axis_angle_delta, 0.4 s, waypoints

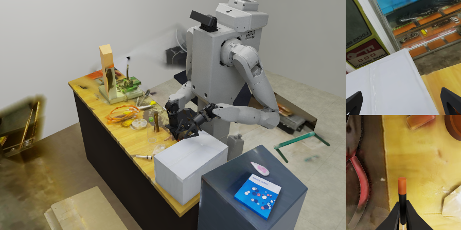R 340 39 60, 0 24 -97, 100 -4 -1, 8. L 449 249 270, 92 -1 -39, -14 -94 -31, 89. Camera 1233 1320 1300, -46 -68 -56, -83 56 0

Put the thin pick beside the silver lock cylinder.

right position: 7.2 -0.5 1.6; rotation: -0.42 0.39 0.82 8.1; gripper: 0.0
left position: 0.0 0.0 0.0
